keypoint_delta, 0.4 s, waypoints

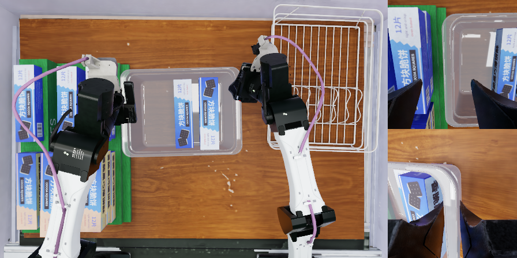R 119 861 108, -39 81 45, 90 43 2, 17. L -194 765 55, 0 83 55, 100 1 -1, 68. Camera 971, 0 100 -2, 100 0 0

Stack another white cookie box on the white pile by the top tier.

R499502500519509498488494497 L665560463498477533489474528
